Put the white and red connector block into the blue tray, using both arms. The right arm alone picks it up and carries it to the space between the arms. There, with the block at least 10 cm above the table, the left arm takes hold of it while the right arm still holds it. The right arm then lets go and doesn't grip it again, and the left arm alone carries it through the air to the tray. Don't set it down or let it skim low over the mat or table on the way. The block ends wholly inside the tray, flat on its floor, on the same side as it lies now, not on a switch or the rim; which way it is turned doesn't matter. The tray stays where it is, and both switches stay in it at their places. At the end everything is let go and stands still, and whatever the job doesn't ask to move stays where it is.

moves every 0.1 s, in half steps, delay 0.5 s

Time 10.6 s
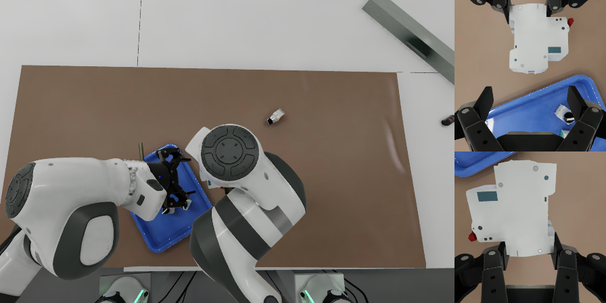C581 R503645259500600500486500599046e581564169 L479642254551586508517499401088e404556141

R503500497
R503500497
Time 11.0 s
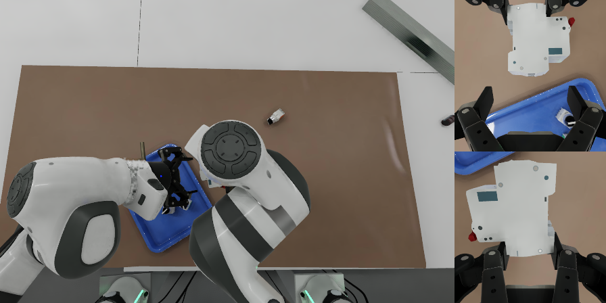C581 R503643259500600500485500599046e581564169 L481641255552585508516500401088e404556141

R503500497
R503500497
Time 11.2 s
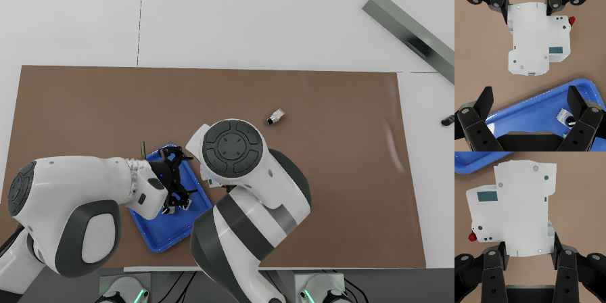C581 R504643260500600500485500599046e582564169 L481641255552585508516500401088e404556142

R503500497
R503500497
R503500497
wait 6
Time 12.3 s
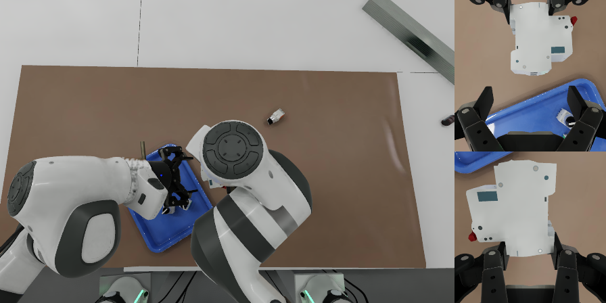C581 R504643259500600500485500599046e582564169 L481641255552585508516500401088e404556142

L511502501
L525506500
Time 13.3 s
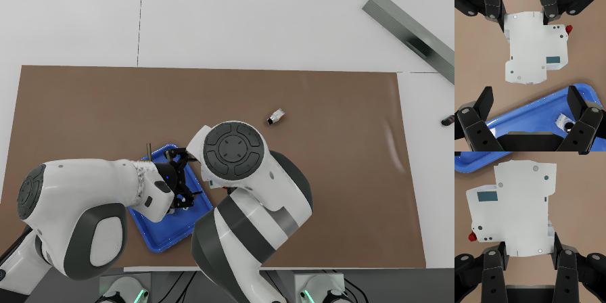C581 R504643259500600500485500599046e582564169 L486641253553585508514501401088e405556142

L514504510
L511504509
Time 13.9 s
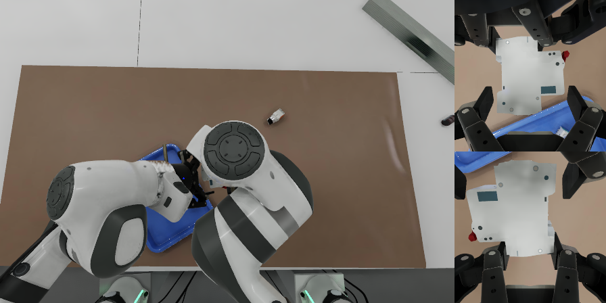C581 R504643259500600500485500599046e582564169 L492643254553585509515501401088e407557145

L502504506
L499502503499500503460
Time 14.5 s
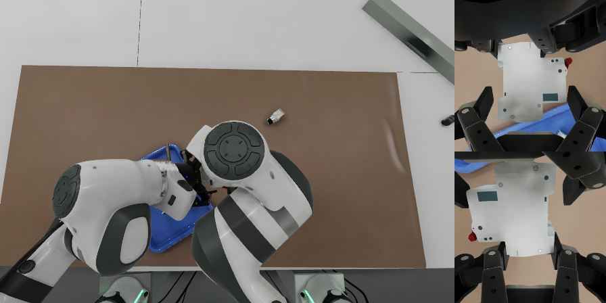C581 R504643259500600500485500599046e582564169 L494643254553585509517500401088e408557146

R496502495 L492498501501500502460
R496502495 L492498501501500502460
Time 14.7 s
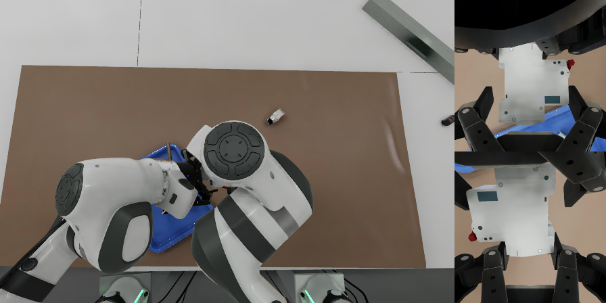C581 R504643259500600501485499599046e582564169 L495643255553585509517500401079e409557147

R496502495 L492498501
R496502495 L492498501
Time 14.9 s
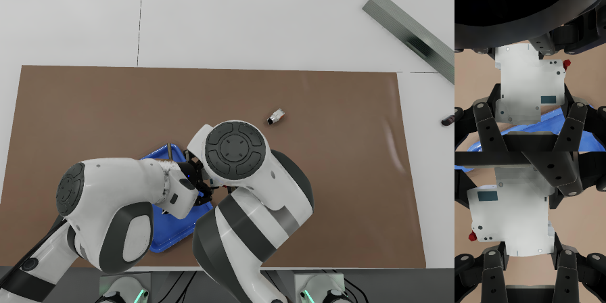C581 R504643260500600501485499599046e582564169 L495643255553585508517499401069e409557147

R497502492 L494498500
R498502494 L494498500
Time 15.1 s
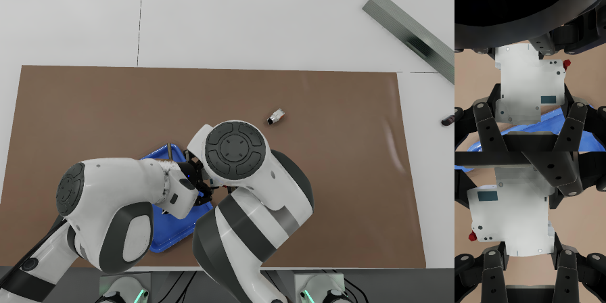C581 R504643260500600501485499599046e582564169 L495643255553585508517499401069e409557147

R498502494 L494498500
R498502494 L494498502
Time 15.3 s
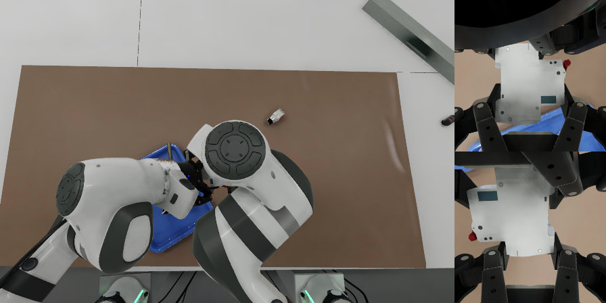C581 R504643260500600501485499599046e582564169 L495643255552585509517500401069e409557147

R498500494 L494498502
R499500496 L494498502
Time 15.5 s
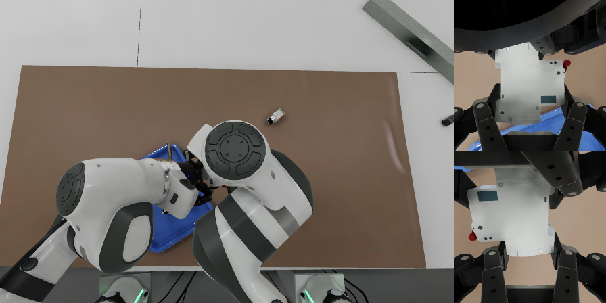C581 R504643260500600501485499599046e582564169 L495643255552585508517499401069e409557147

R501500496 L496498501
R501500496 L497498503
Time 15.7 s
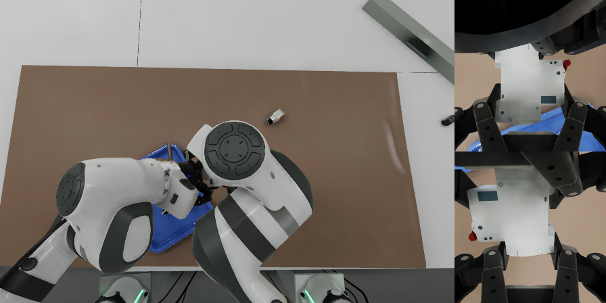C581 R504643260500600501485499599046e582564169 L494643254552585508517499401069e409557147

R501500496 L497498503
R501500496 L497498503
R501500496 L497498503
R501500496 L497498503
R501500496 L497498503
R501500496 L497498503
R501500496 L497498503
R501500496497500499525 L497498503
R501500496497500499525 L497498503
R501500496497500499525 L497498503
R498500501498500501518
R500498506501502502506 L503500497
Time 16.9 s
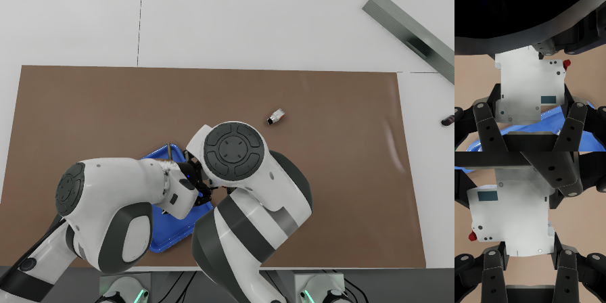C581 R504643260500600501485499599046e582564169 L494643254552585508516499401069e409557147

R501498510 L508500493
R501498510 L508500493
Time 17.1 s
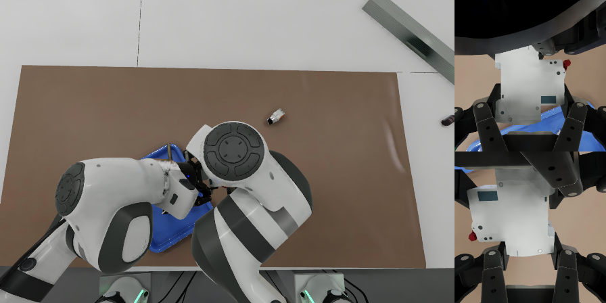C581 R504643259500600501485499599049e582564169 L494643254552585508517499401069e409557147

R501498510 L508500493
R501498510 L508500493
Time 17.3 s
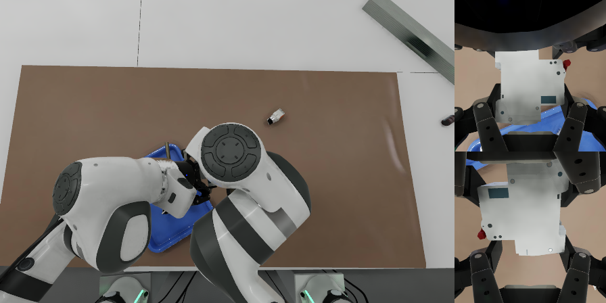C581 R504643258501600500484500599068e582564168 L493643255552585509517500401069e408557146

R501498510 L508502493
R501500508 L508502493
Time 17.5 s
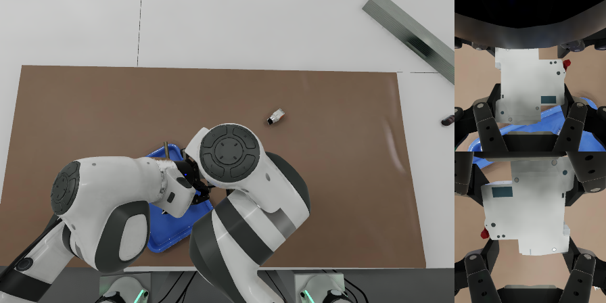C581 R504643258501600500484501599071e582564168 L493643255552585509517500402069e408557146

R498500507 L508502493
R504500507 L497504492
R510500505 L487506492
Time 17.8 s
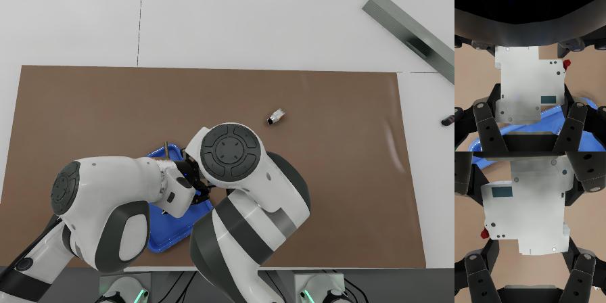C581 R504643258501600500484501599071e582564168 L493643256552585509517500402069e408557146

R528498509 L456514487
R546496510 L427518484
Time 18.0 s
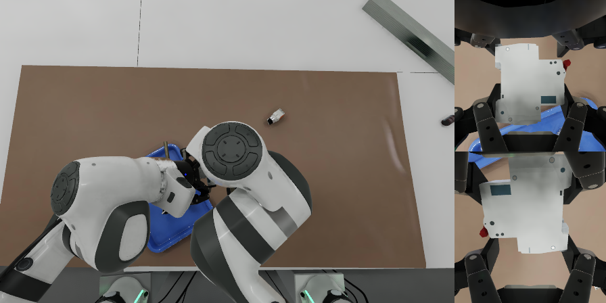C581 R504643258501600500485500599071e582564169 L493643256552585509517500402069e408557146

R571484510 L383526478
R591474508 L353530471
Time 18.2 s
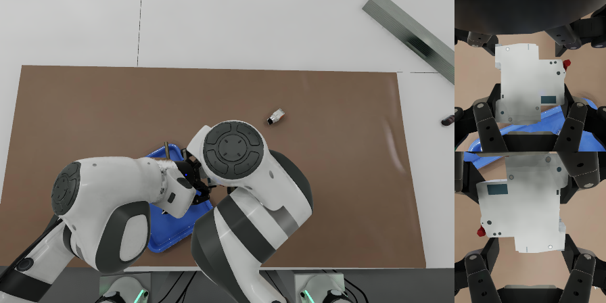C581 R504643259500600500485500599071e582564169 L493643255552585509517500401069e408557146

R600460502 L329536462
R599452494500494500500 L318540453
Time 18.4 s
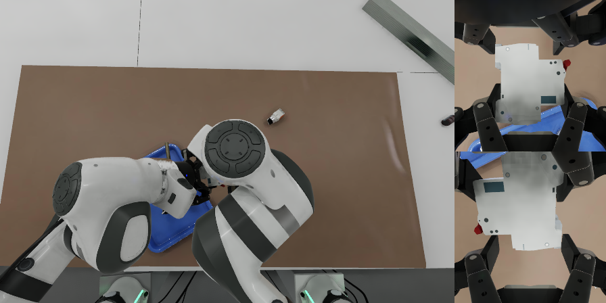C581 R505643259500600500486500599071e582564169 L493644255551585509517500401069e408557146

R589450487499494498500 L330556451498500494490
R577454485499492498500 L345574453497502492490
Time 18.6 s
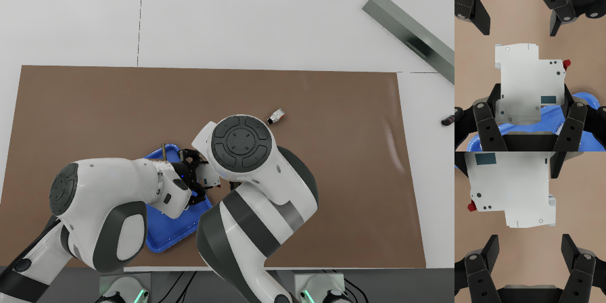C581 R508643261500600500487500599071e583564169 L488646255551586509516500401069e407557145

R562464484499492498500 L383592459497502492490
R551474483500492500500 L413606466498500494490
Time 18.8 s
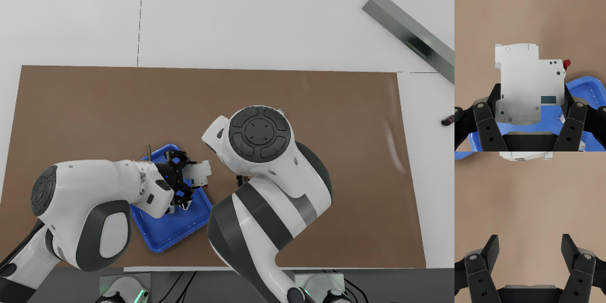C581 R515641264500600500488500599071e585563168 L474650254550586510517501401069e404556141

R540484482500494500500 L449606479
R534490482499494498500 L470604493
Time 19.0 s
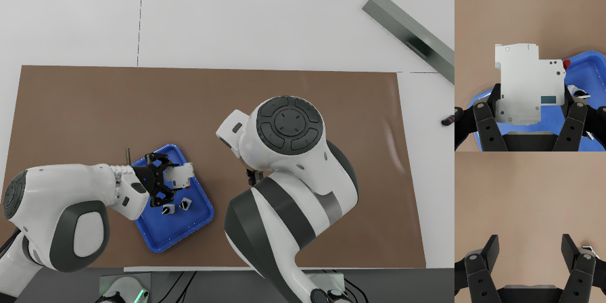C581 R520638265500600500488500599071e587561166 L463653253550586510517501401069e401556139

R525496481499494498500 L486592503
R518498479497492499500 L494580508
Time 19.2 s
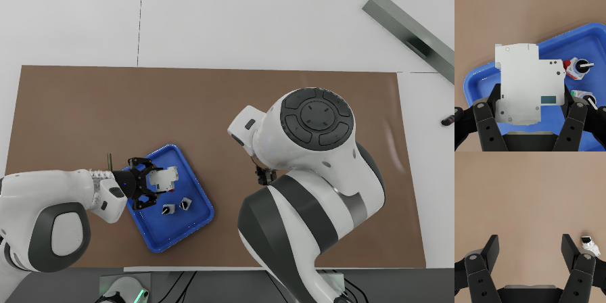C581 R525634266500600500488500599071e589560165 L451659250550586509516501401069e399556136

R516500480499492498500 L500560513
R515500480499492498500 L502546512
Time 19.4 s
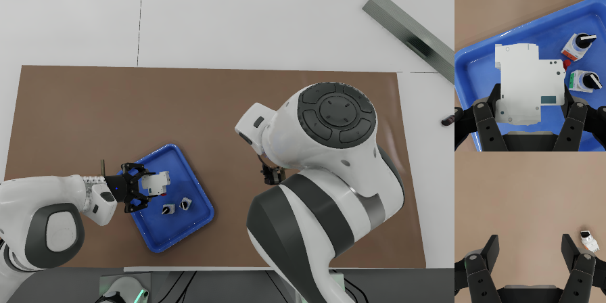C581 R527631266500600500488499599071e590560164 L444667246551586509516501401069e398556136

R515500482499494498500 L504534511
R515500482499494498500 L506526513
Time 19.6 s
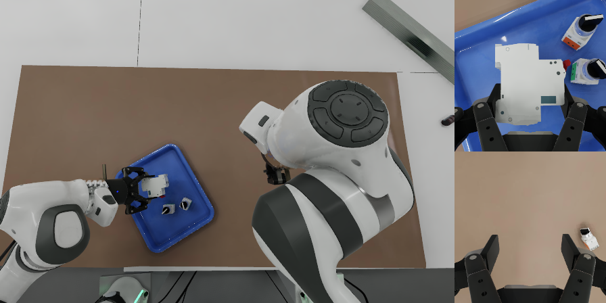C581 R529631266499600501488499599071e590559163 L442674245551585509516501401069e399556139

R515500482 L506522513
R513498487 L504520513
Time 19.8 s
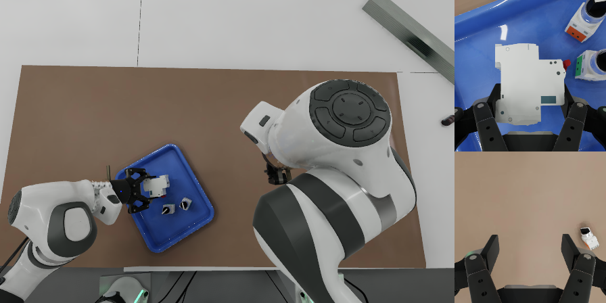C581 R529631266500600500488500599071e590559163 L441681245551586509516500401069e400556144

R508498491 L504514513
L504510513
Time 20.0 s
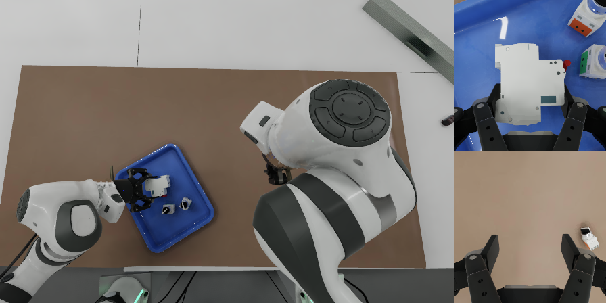C581 R529631266500600500487500599071e590559163 L441684245551586508516500401069e401556146

L504504513
R497502505 L506502513
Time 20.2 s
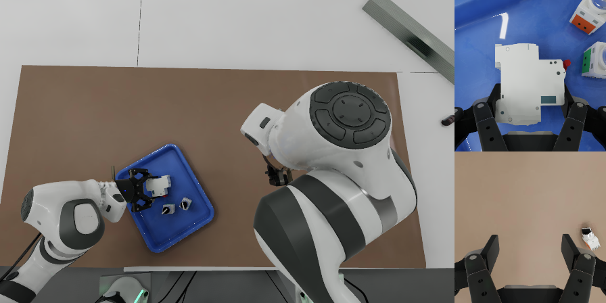C581 R530631265500600500486500599071e591559162 L441686245551586508516500401069e402557147

R496502508 L506502513
R496502508 L506502513
